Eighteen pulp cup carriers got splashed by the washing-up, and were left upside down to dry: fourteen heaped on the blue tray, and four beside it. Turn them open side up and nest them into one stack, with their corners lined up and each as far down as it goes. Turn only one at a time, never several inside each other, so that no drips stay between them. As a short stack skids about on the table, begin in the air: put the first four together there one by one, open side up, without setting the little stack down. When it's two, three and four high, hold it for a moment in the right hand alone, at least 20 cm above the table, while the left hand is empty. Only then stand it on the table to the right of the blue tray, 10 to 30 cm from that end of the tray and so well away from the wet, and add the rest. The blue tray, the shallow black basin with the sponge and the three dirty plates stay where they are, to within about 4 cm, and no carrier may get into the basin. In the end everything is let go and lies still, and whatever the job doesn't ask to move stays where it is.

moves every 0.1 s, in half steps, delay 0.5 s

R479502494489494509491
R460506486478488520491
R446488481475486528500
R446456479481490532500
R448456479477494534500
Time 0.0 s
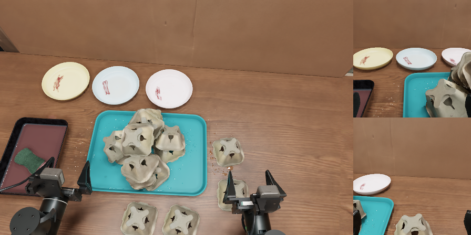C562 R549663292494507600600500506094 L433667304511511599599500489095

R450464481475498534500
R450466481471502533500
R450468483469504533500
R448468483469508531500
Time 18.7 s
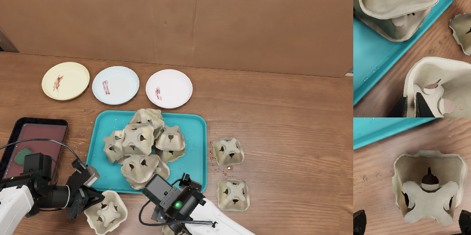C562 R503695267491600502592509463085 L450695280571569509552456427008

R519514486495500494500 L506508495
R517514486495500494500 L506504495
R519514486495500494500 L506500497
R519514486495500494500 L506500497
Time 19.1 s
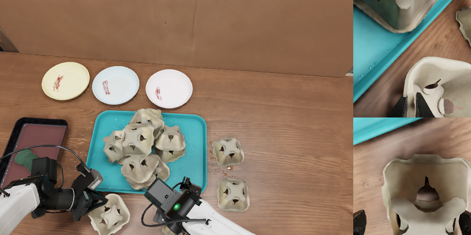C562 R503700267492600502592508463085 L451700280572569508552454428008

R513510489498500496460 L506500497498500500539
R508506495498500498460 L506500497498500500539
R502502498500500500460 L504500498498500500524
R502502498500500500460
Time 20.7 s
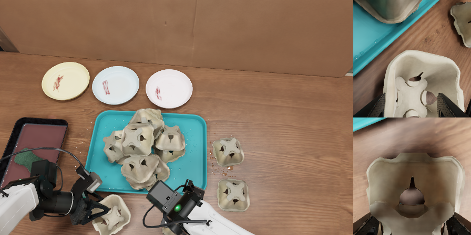C562 R505697265494600501593506463038 L450695276574567504552447433045

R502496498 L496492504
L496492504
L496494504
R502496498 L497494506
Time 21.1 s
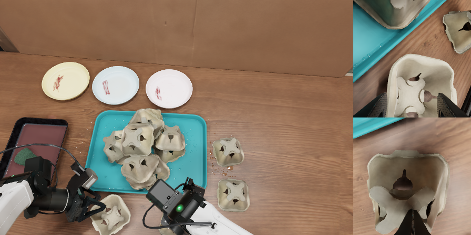C562 R506696265494600501593506463000 L449694277574567503552446435045

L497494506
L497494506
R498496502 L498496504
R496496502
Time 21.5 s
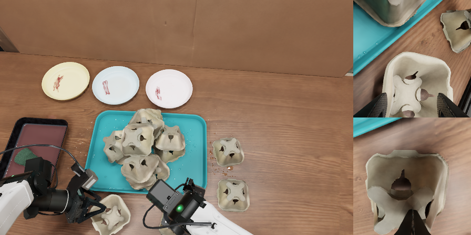C562 R506696265494600501593506463000 L449694276574567503552445435045

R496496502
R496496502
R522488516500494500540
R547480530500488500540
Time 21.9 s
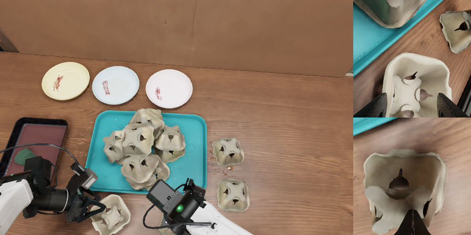C562 R506696264495600501593505463000 L449693277574567503552445435045

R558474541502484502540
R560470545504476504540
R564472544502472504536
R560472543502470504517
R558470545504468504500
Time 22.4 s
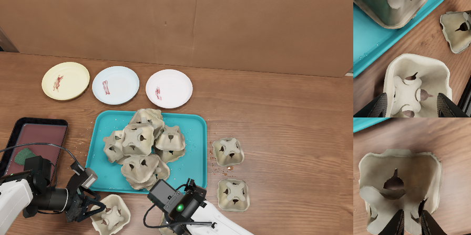C562 R510696265497600499593502462039 L449693277574567503552445435045

R557466549505466506500
R557466549505468506500
R557468549504468504500
R554472545504468504500
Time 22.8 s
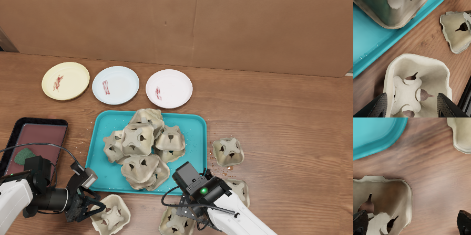C562 R522693271498600497594501467085 L449693277574567503552445435045

R548476542502470504500
R539484534502474502500
R531498527500476502500
R524506524500480502500
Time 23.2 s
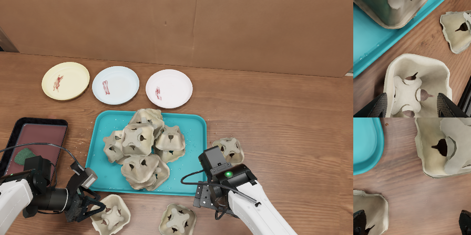C562 R533688278498600497597502476085 L449693277574567503552445435045

R520510520500484502500
R516508523502488504500
R514508523502490504500
R514508521502490504500
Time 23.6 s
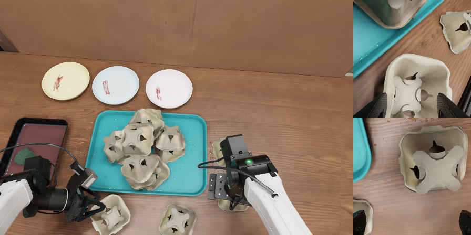C562 R541686282498600498599502485085 L449693277574567503552445435045

R512508521502492504500
R512508521502492504500
R510508517502494504500
R505504516502494504500
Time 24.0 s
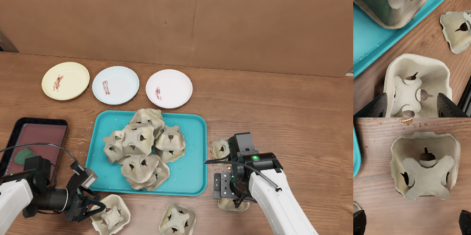C562 R545688284498600496599502490085 L449693277574567503553445435045

R501502512502496504500
R501502512
R501502512
R501502512
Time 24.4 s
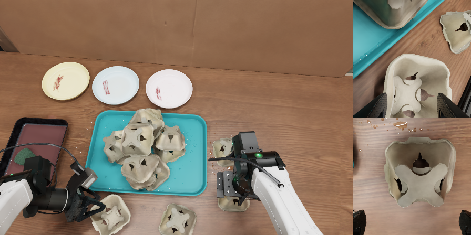C562 R547689285498600496600502492085 L449693277574567503553445435045

R499500510
R499498508
R497496506
R496498504
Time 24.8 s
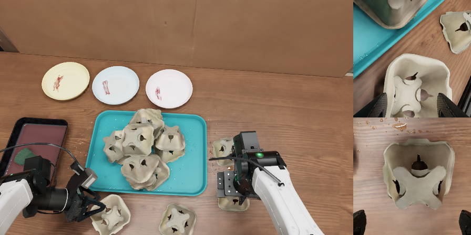C562 R547689285498600496600502493085 L449693277574567503553445435045

hold
hold
hold
hold
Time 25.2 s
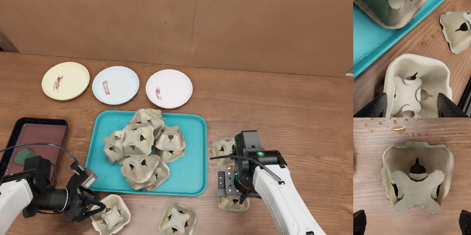C562 R548689286497600496600503494085 L449693277574567503553445435045

R508524503
R515550507502502498500
R514562495
R509566471488500499500
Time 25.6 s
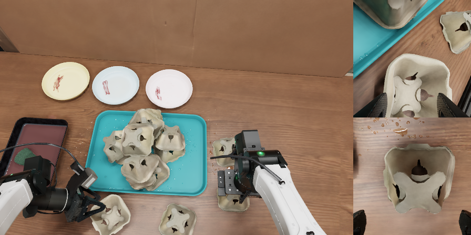C562 R547689286497600497600503494085 L449693277574567503553445435045

R507552469488500499500
R505542471490500499500
R504530474492500499500
R504524474492500499500
R502518474492500499500
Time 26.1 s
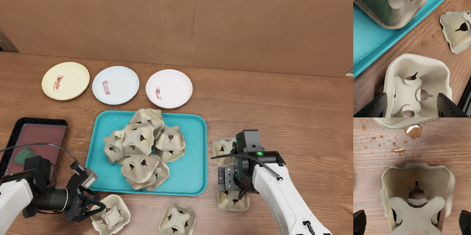C562 R548696291496600502600504494085 L449693277574567503553445435045

R502518474492500499500
R502518474492500499500
R502516474492500499500
R502512480494500499460 L506488501486492499493
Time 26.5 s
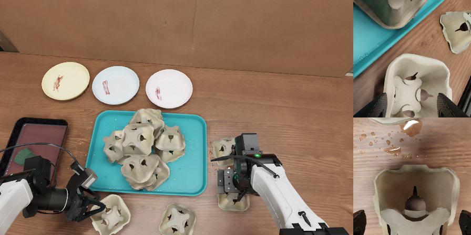C562 R549699290496600501600504493085 L449693277574567503553445435045

R503506488496500498460 L513476505472482499493
R503492506504500498460 L517466508462474498500
R500480518508500499460 L521464506455470496500
R500452518508500499460 L523464506453468496500
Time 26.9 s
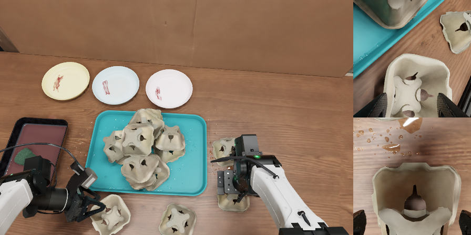C562 R549700289496600499600504493085 L449693277574567503553445435045

R500422518508500499460 L525464506451468496500
R500420526514500499490 L518474504463474495500
R493412535525502512490 L518474504461474496500
R486410523526504524490 L522470504457472496500
